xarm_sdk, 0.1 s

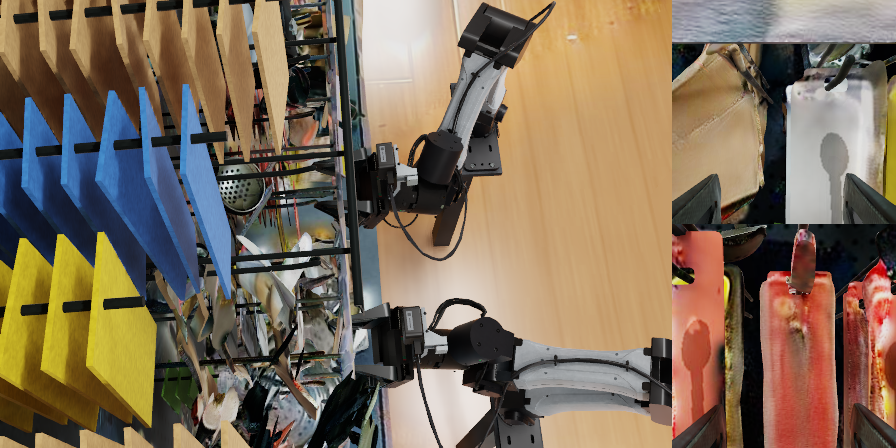R 316 3 783, 93 2 38, 2 -100 0, 61. L 303 248 797, 92 2 39, 1 -100 2, 61. Camera 327 534 1895, -2 -39 -92, -100 6 0
right.set_servo_cartesian([316.3, 2.5, 783.5, 0.1, -67.8, -178.7])
right.set_gripper_position(530)
left.set_servo_cartesian([303.0, 248.1, 796.6, 2.6, -66.8, 178.3])
left.set_gripper_position(531)

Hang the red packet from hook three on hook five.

right.set_servo_cartesian([313.0, 35.8, 786.7, 0.3, -68.1, -180.5])
right.set_gripper_position(536)
left.set_servo_cartesian([306.0, 243.2, 786.4, 0.1, -67.8, 179.5])
left.set_gripper_position(534)
